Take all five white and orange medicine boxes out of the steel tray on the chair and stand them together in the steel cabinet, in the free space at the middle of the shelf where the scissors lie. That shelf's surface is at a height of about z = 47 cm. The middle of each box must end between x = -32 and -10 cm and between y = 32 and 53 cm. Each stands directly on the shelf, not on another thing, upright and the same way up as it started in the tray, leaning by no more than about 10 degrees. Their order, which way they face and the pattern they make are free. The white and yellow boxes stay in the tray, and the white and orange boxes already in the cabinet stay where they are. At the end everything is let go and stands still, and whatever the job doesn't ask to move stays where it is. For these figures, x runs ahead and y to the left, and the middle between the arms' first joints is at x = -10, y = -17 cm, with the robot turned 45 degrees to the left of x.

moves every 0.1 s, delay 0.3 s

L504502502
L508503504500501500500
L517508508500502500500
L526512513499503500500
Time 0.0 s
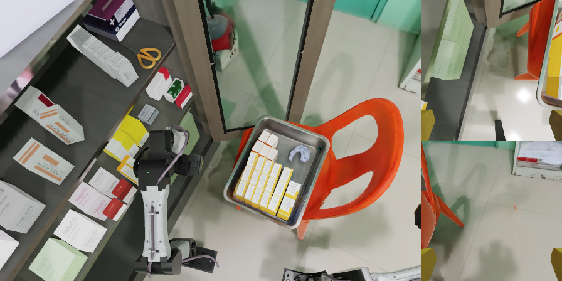C566 R636740294517554583597503478094 L451739342514588544597497475094

L532516515498503500500
L534518517498503501500
L530517514498502501500
L530517514498501501500
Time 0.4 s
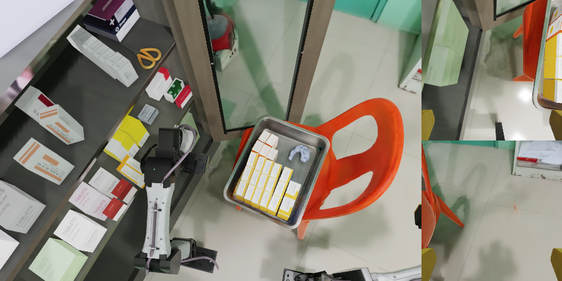C566 R636740294517554583597503478094 L459742345517588544595498468094

L531517515499501501500
L533518516499502500500
L533520516498502501500
L533521516498502501500
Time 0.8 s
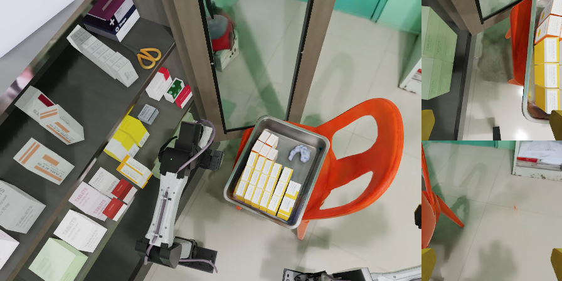C566 R636740294517554583597503478094 L471747350518589542593499462094

L534520516499502501500
L534518516500502500500
L534517516500503500500
L534516517500503500500
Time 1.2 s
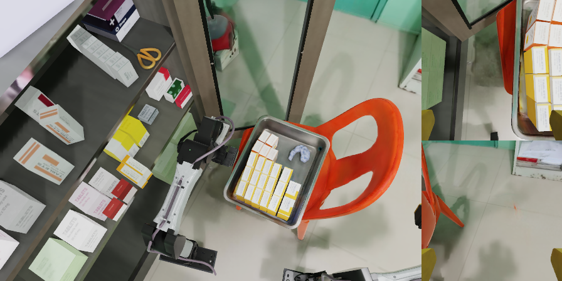C566 R636740294517554583597503478094 L483754355519590539590499457094

L535514519500503500500
L536511520502503499500
L536509521503503498500
L536510520502503498500
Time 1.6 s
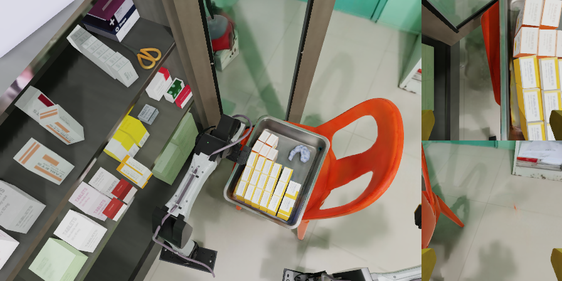C566 R636740294517554583597503478094 L494763359519592534588500452094

L537511520502503499500
L533509518502503499500
L530508516502502498500
L526504516503502498500
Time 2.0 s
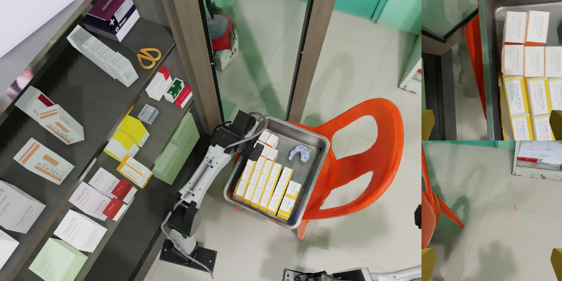C566 R636740294517554583597503478094 L505770364521592532585500447094

L524503514503502498500
L519500511503501498500
L516499510503501498500
L515498510503501498500
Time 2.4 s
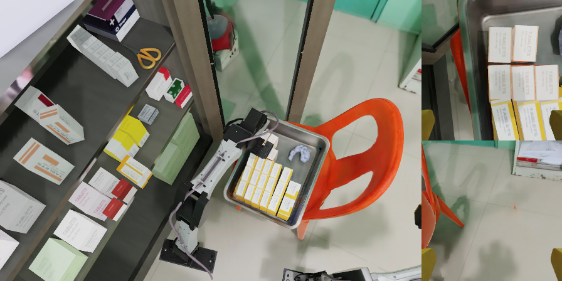C566 R636740294517554583597503478094 L513775367521593531583500444094

L515497510503501498500
L514498509502501498500
L513498509502501498500
L513498508502501498500
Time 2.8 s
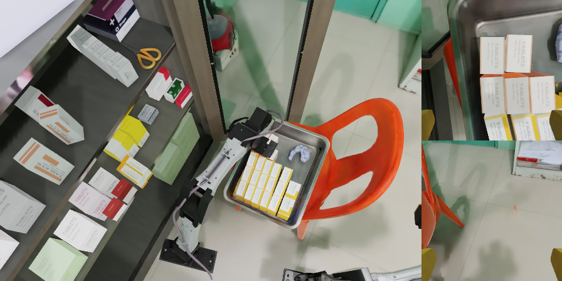C566 R636740294517554583597503478094 L516777369522593531582500443094

L514498507502501498500
L513497506502501498500
L510496505502501498500
L508495505503500498500
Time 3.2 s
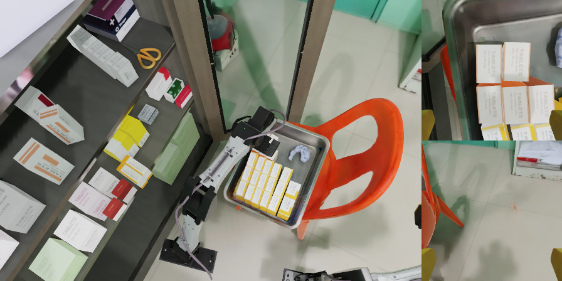C566 R636740294517554583597503478094 L518779370522593530581500442094

L507494505503500498500
L507494504502500498500
L506495504
L506494504
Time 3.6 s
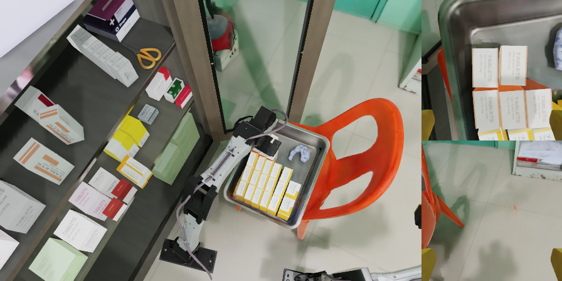C566 R636740294517554583597503478094 L519779370522593531581500442094

L506494504
L506495504
L506495503
L506495503
L506495503
L506495503
L506495504
L505496503
L503498501
L502499501
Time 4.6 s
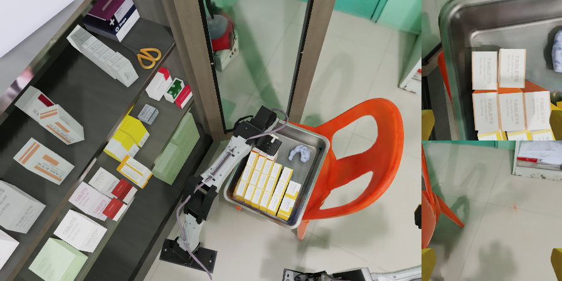C566 R636740294517554583597503478094 L520778371523592532581500441094

L502499501
L502499501
L502499501
L502499501
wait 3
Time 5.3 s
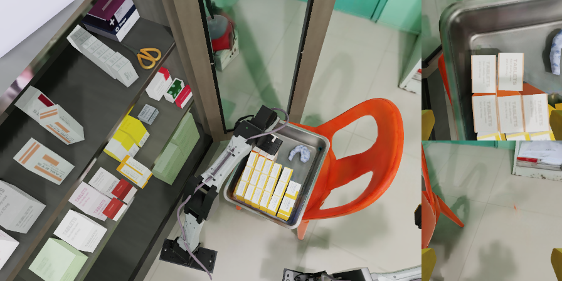C566 R636740294517554583597503478094 L521778371523592532581500441094

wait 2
L503504503
L505508505
L510518512499501501500
L515524517
L515529517
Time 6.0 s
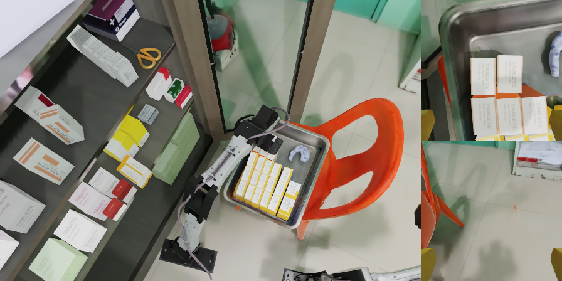C566 R636740294517554583597503478094 L522778372523592532581499442094

L512528513
L508522510
L506512507
L503510505
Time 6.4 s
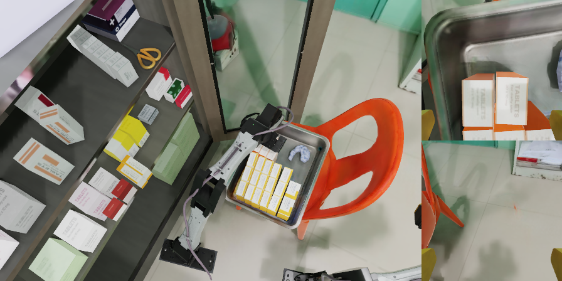C566 R636740294517554583597503478094 L526788377522593530581500441094

L502509504
L501512502
L499516499
L498520497497501502500
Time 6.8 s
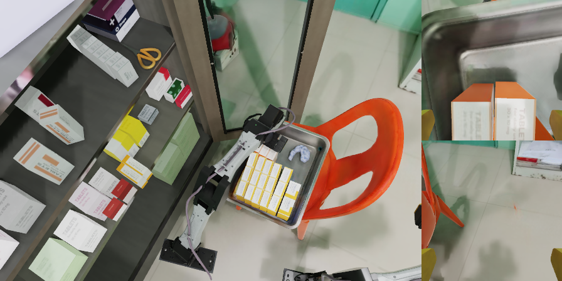C566 R636740294517554583597503478094 L528791379524592532581500441094

L496523496497501503500
L496524496497501503500
L496521495497501502500
L496518495497501502500
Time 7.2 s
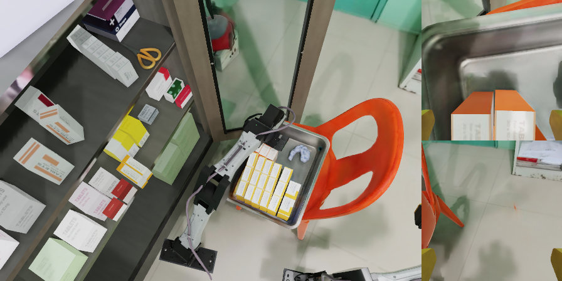C566 R636740294517554583597503478094 L529793381525591533581499441094

L495515494497501502500
L495514495497501502500
L495513495498501502500
L495513495498501502500
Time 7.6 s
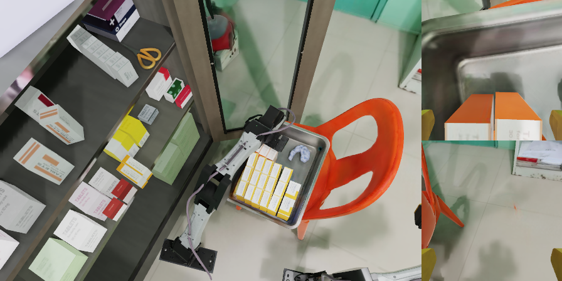C566 R636740294517554583597503478094 L529795381525591533581499441094

L495512495497501503500
L495510495498501502500
L496510496498501502500
L496509496
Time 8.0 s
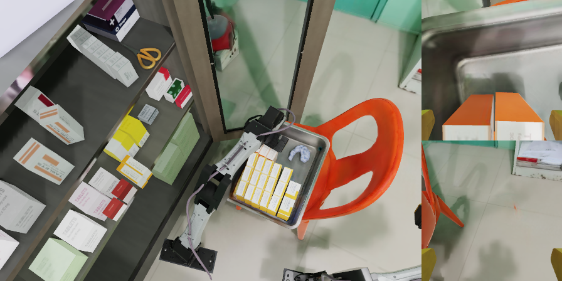C566 R636740294517554583597503478094 L529795381524591533581499441094

L496509496
L496509496
L496509496
L496509496
L496509496
L496509496
L497506497
L498503499
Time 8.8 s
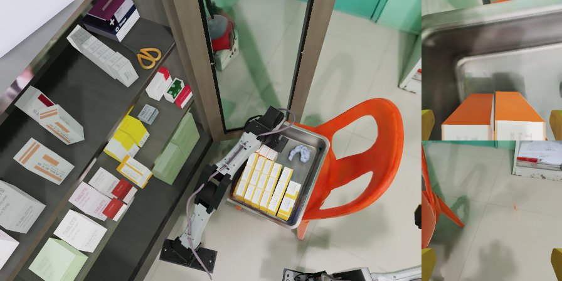C566 R636740294517554583597503478094 L529797380524592532581500441094

hold
hold
hold
hold
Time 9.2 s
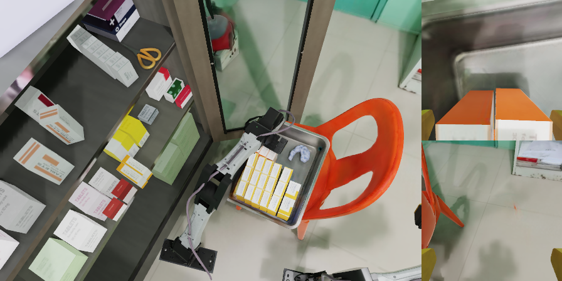C566 R636740294517554583597503478094 L528798379523592531581500441094

hold
L499500500500501500460
L500499500500500500460
L498500499500500501475
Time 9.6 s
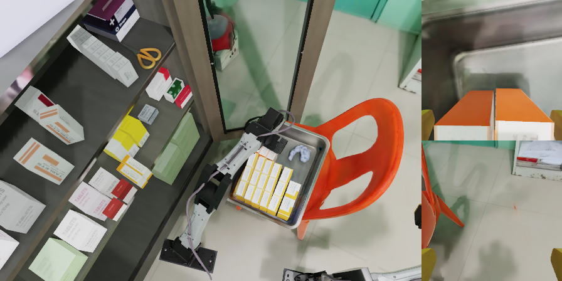C566 R636740294517554583597503478094 L528798379523592531581500441094

L497500499500500502492
L497500500500500502495
L497500500
L497500500
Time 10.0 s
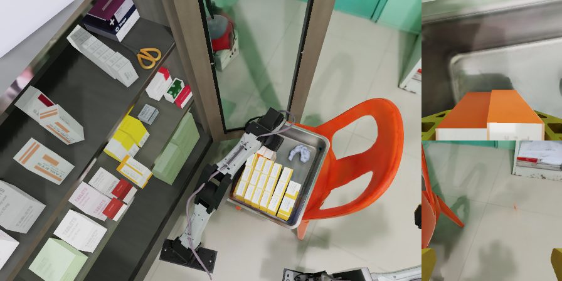C566 R636740294517554583597503478094 L529798379525592531580498440054

L497500500
L498495501501499501506
L499490502
L500477505504499499500
L503464508507499497500
L503445509510499494500
L504426509513499492500
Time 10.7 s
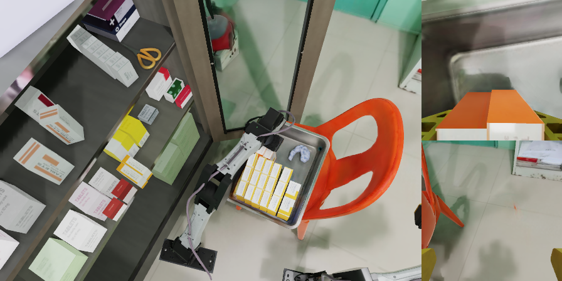C566 R636740294517554583597503478094 L528798378524593529580498440054

L505429509512500491500
L505412508515500489500
L506423508514500490500
L505414506515499489500
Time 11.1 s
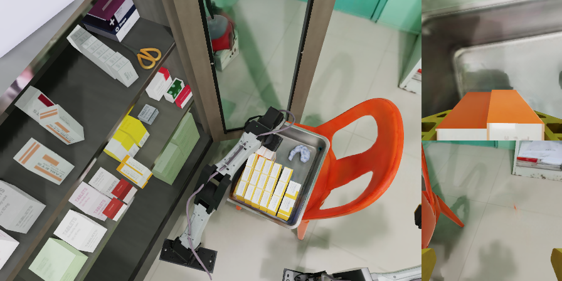C566 R636740294517554583597503478094 L528793378523592530580500440054

L504428506513499490500
L500419502513499490500
L497409497513499490500
L498418498512500491500
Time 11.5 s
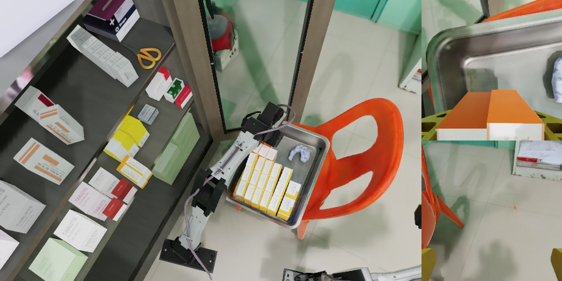C566 R636740294517554583597503478094 L528781379527590535580500440054

L492433490508500494500
L484453478501501499500
L484465479499501500500
L490474485501501498500
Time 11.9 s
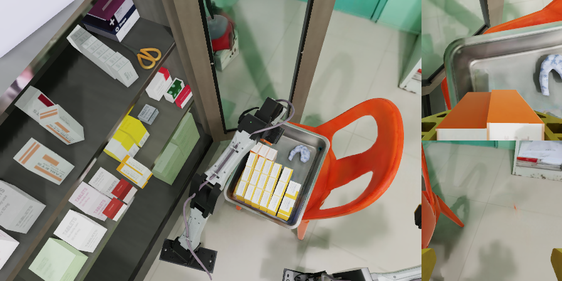C566 R636740294517554583597503478094 L526768376528588537580500439054

L492482488502500497500
L493482489503500497500
L497489495504500496500
L500492499505500495500
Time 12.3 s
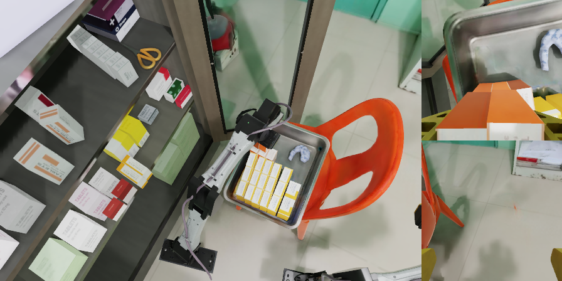C566 R636740294517554583597503478094 L521770369522593529579501439054

L500494498504500496500
L500491498504499496500
L501486500505499495500
L501487500504499495500
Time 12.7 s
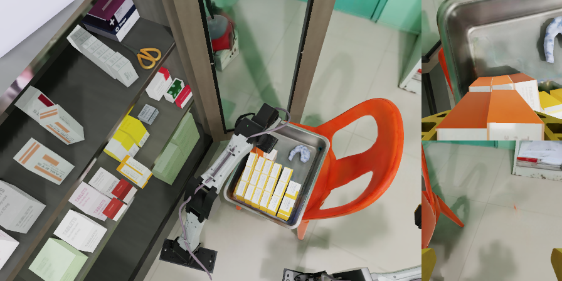C566 R636740294517554583597503478094 L520776368520594527579501438054

L502490500503499496500
L502491500503499496500
L502494500503499497500
L501497500502499497500
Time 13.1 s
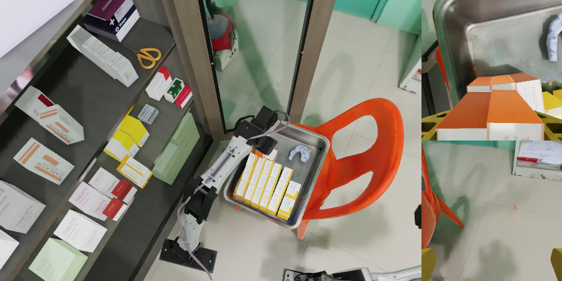C566 R636740294517554583597503478094 L520777368521594528579501438054

L501498500501499497500
L501498500
L501498500
L501498500
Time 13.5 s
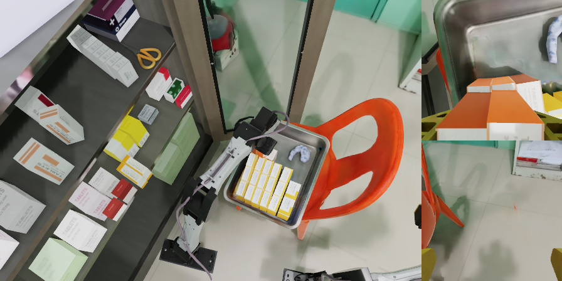C566 R636740294517554583597503478094 L520777368522593529579501438054

L501498500
L502498500
L502498500
L501498500
L501498500
L501499500
L500500500499500499500
L500500500499500499529
L500500501499500499529
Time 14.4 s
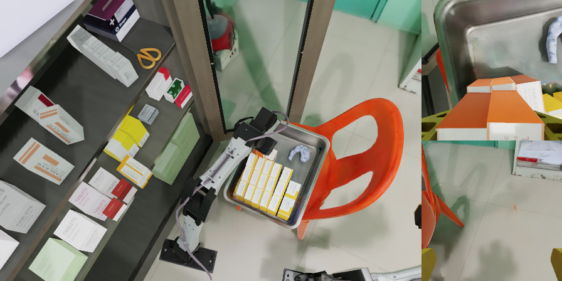C566 R636740294517554583597503478094 L520777368523593530579501438054

L500500501499500499516
hold
hold
hold
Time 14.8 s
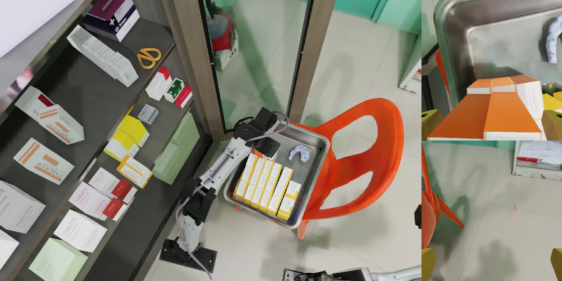C566 R636740294517554583597503478094 L520777368523593530578501438082

L500500501501499498500
L500500502504499497500
L499500501508499494500
L498493499512499490500
L497483497517499487500
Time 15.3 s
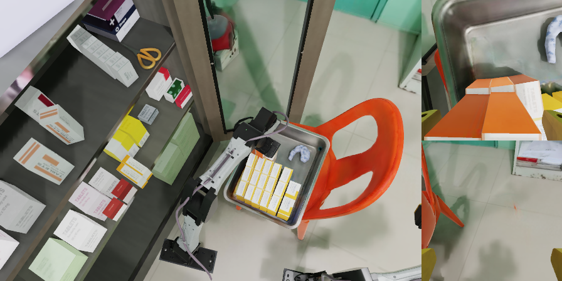C566 R636740294517554583597503478094 L520779368524592530578500438082

L497477497520499485500
L496480496519499485500
L495486495518499485500
L496490495518499486500
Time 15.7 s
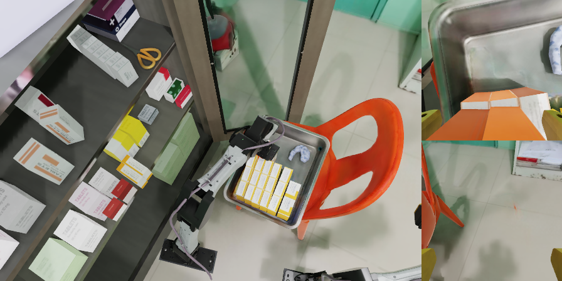C566 R636740294517554583597503478094 L521781369535583544578500438082

L495491495517499486500
L495490496517499486500
L496489496518499485500
L496490496518499485500
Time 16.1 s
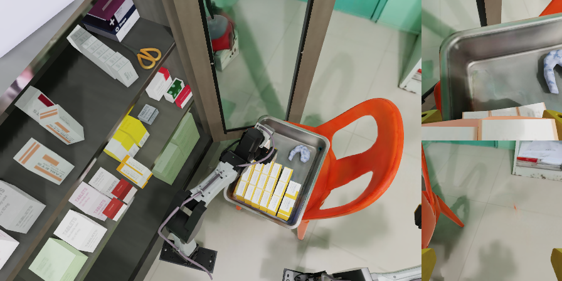C566 R636740294517554583597503478094 L521781369548564560578501437082

L495491495517499486500
L495493495515499487500
L496494497515499487500
L497500498512499489500
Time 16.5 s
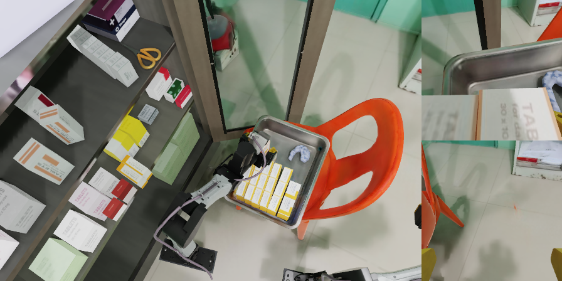C566 R636740294517554583597503478094 L521779369557540572578501437082

L496510498508499492500
L496510498506499493500
L497505499505499493500
L497503499504499495500
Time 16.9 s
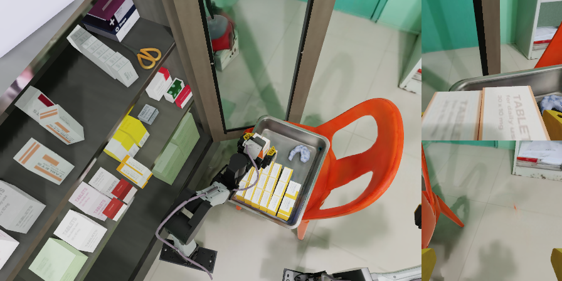C566 R636740294517554583597503478094 L520776368561517577578502437082

L498502500502499496500
L498501500501499497500
L498500500
L498499500499499498467
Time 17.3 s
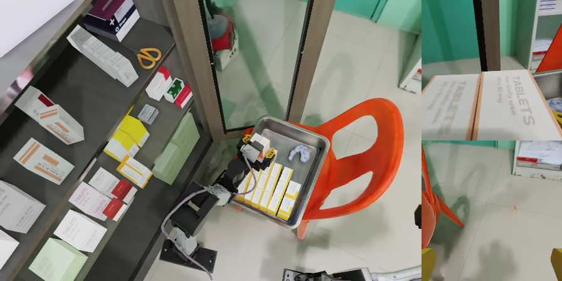C566 R636740294517554583597503478094 L520778368562509578578502437082

L497499500499499498467
L498499500499499498484
L498499499499500498494
L498499499499500498495
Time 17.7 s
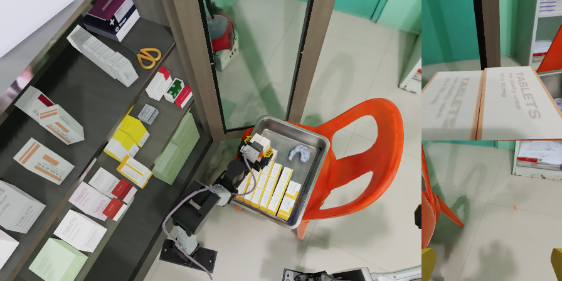C566 R636740294517554583597503478094 L520778368562508578578502438056

L498499499499500498495
L499498499499500498505
L499498499
L499498499
L499498499
L499498499
L499498499
L500498499
L500498499
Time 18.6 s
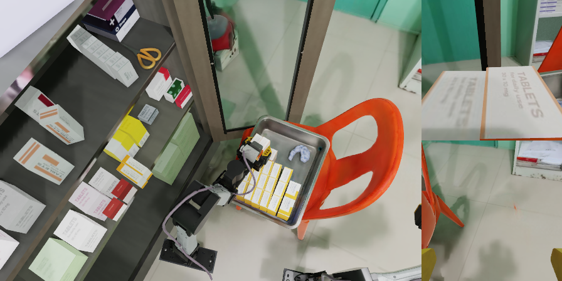C566 R636740294517554583597503478094 L520778368562508578578501438055

L500498499
L500498499
L500498499
L500498499
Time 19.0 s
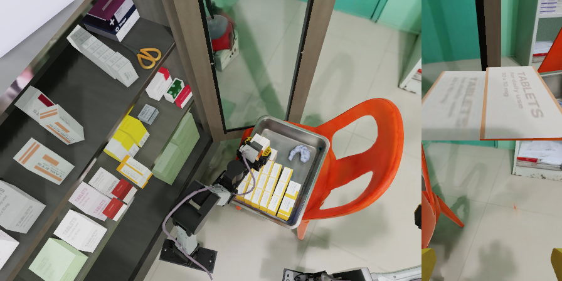C566 R636740294517554583597503478094 L519778368562508578578500438055

L500498499
L500498499
L500498499
L500498499
L500498499
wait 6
L501493500
L501488500
L501474500
L501461501
L498440502504498497500
L497422504507497495500
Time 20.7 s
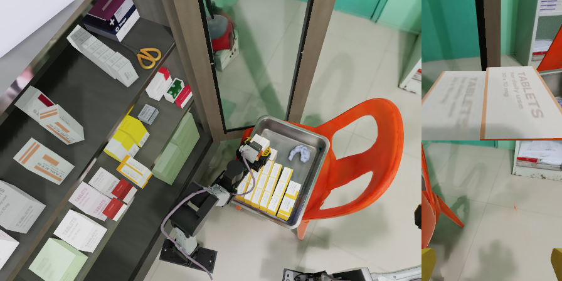C566 R636740294517554583597503478094 L519778367562512578578500438055

L499428507510497494500
L492422506511494493500
L482427503507490496500
L471420501507485496500
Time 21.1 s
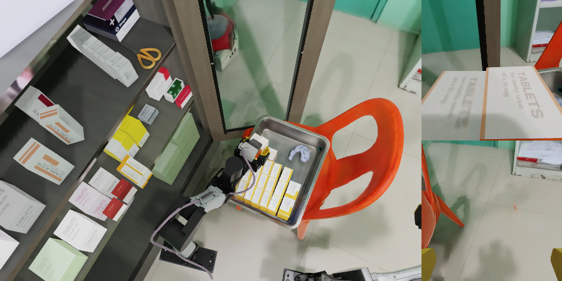C566 R636740294517554583597503478094 L517765365562514577578499438055

L477425505511487493500
L472424504512485493500
L466432502507483496500
L457425499507481496500
